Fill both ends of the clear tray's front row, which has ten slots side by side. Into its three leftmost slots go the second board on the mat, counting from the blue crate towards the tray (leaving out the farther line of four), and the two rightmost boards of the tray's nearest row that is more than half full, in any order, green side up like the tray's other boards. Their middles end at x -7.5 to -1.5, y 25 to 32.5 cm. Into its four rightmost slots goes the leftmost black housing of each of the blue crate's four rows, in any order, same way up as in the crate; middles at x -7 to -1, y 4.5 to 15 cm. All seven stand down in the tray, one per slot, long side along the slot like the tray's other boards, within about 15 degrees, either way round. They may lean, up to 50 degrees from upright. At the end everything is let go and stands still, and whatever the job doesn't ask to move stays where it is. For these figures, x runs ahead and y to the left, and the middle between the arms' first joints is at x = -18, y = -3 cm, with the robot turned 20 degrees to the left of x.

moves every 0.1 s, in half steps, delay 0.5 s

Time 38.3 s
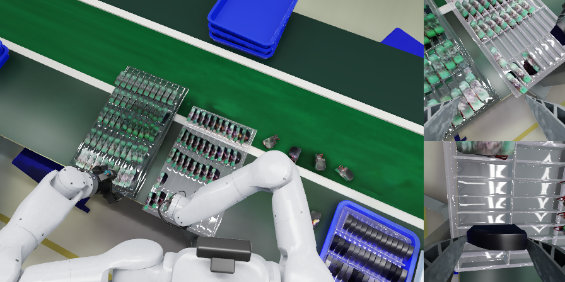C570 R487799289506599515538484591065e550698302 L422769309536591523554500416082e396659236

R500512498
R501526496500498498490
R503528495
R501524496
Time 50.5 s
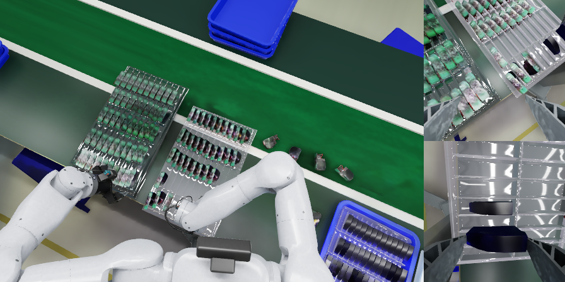C570 R493802285506599514538484591065e554700303 L422769309536591523554500416082e396659236

R498522500
R500526498
R500522498
R500520500
R500520500
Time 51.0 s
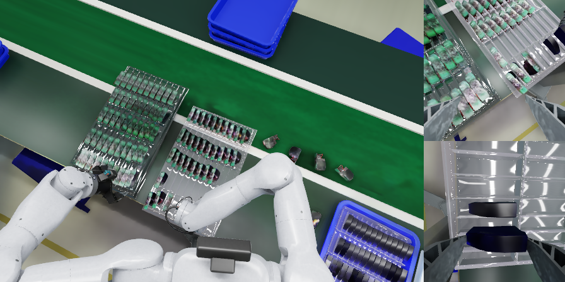C570 R493804285506599514538485591065e553703302 L422769309536591523554500416082e396659236

R500518500
R500516500
R500508500
hold
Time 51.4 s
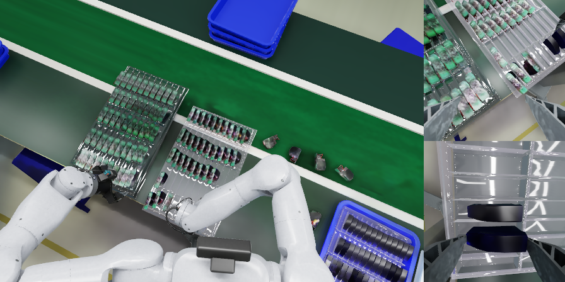C570 R493809285506599514538484591065e552706301 L422769309536591523554500416082e396659236

hold
hold
R500500500500500500514
R500500500500500500508
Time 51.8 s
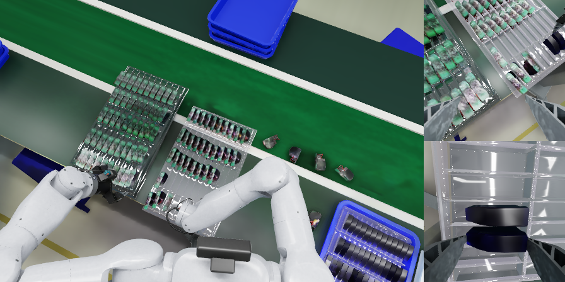C570 R493812285506599514538485591065e551708301 L422769309536591523554500416082e396659236

hold
hold
hold
hold
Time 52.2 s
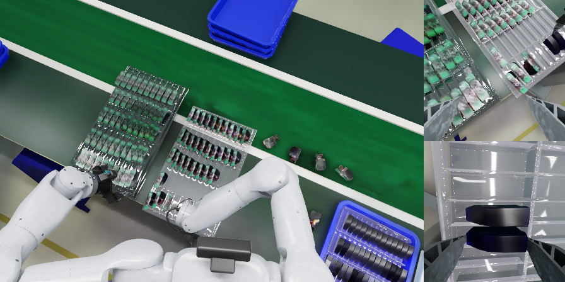C570 R493812285506599514538485591065e551708301 L422769309536591523554500416082e396659236

R500482500
R500466502
R499440506
R501422506
R516430509500500508500
R535444511499502513500
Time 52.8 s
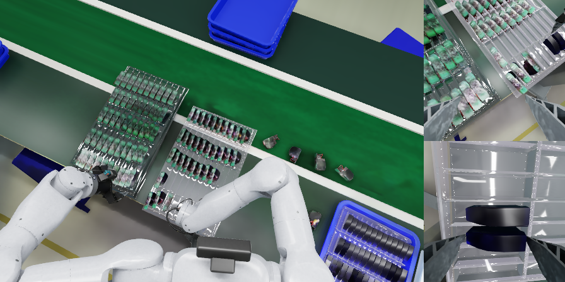C570 R493812285506599514538485591073e551708301 L422769309536591523554500416082e396659236

R576468510492510520500
R600484508490514529500
R629494508486518530500
R635494507485518532500
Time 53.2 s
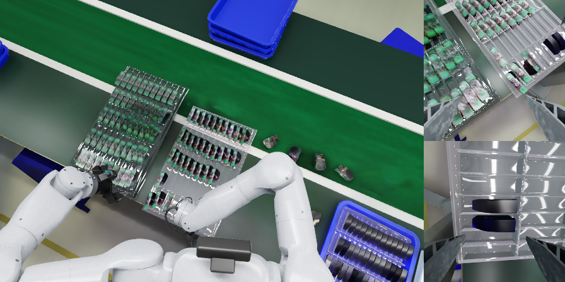C570 R493800284506599513538486591073e556700302 L422769309536591523554500416082e396659236

R639494510484520530500
R639494510484522530500
R641494506486522528500
R644494503487522525500
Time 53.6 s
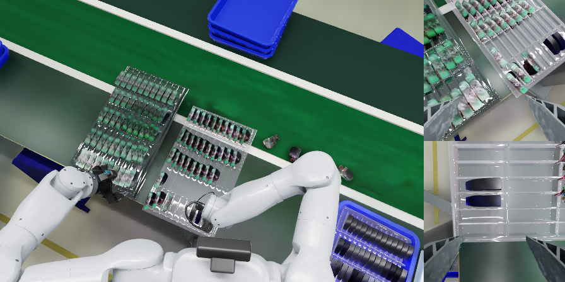C570 R507794285488599508543498590073e582695297 L422769309536591523554500416082e396659236

R644494493492520518500
R644496484496518511500
R637496470501514504500
R633496460503512497500
